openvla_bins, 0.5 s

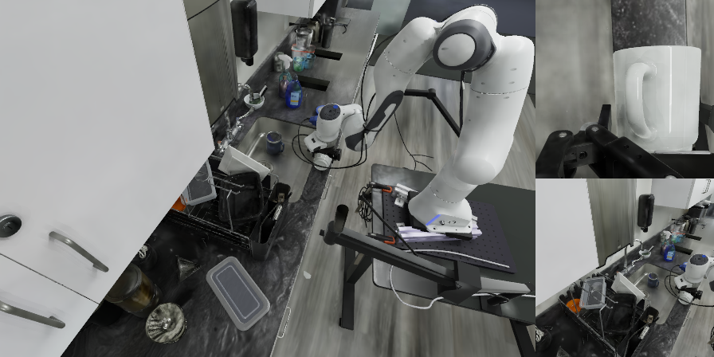R 259 -93 1203, 12 40 91, 91 32 -26, 87. Camera 1067, 0 -63 -77

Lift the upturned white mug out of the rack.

131 120 133 64 106 146 255
